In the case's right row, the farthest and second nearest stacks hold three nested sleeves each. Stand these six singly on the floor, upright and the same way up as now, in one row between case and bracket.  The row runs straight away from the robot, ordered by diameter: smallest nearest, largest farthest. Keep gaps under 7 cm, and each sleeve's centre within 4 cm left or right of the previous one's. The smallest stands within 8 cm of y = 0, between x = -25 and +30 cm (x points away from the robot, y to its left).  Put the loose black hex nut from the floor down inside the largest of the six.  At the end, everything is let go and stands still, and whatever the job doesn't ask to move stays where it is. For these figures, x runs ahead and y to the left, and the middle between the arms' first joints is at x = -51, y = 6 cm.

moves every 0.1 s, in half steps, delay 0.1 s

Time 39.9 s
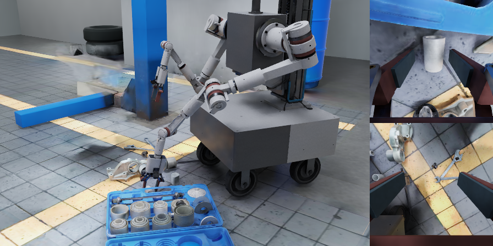C520 R456655771473596490468501595078e523644811 L456739664477597504407480469056e531599635

L500506500e513522492
L504508501
L502504501
L500502500501500498464
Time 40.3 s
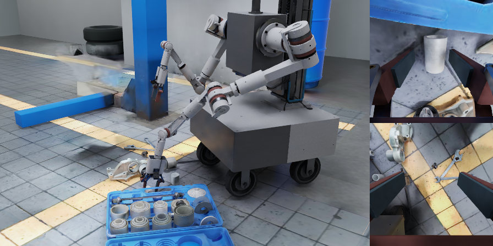C520 R456655771473596490468501595078e523644811 L456740664478597505407480469056e533602635

L500500500501500498464
L500500500500500500473
L500500500500500500489
L509502505501500498489
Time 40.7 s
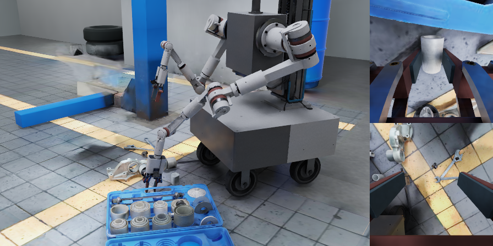C520 R456655771473596490468501595078e523644811 L456740664479598505407482468031e533602635

L503500503500500500489
hold
hold
hold
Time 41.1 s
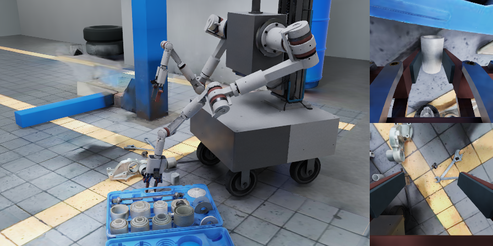C520 R456655771473596490468501595078e523644811 L457740664479598505407482468031e532601634

L500488500
L500476500
L497470497
L495470496
L496474499
